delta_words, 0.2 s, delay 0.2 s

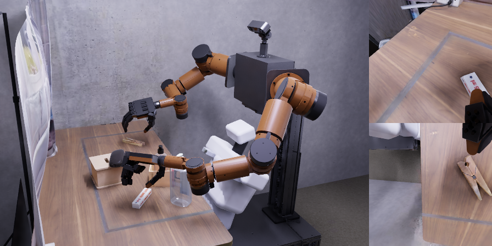R -279 783 2049, -2 97 23, 94 10 -33, 101, tips -93 -62 158, -141 -168 151, -116 -189 148, -38 -91 42, -19 -109 35. L -200 797 1396, -15 96 -23, -98 -17 -6, 69, tips -94 71 152, -116 141 154, -92 161 152, -37 91 42, -18 109 35. Camera 902, 0 34 94, 100 0 0

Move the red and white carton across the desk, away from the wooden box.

R right 0 close 1t501500500m499499500r500500501l500500500 L right 1 down 71 away 2 tipaway 1 close 1t500500500i500500500m500500499r500500500l500500500
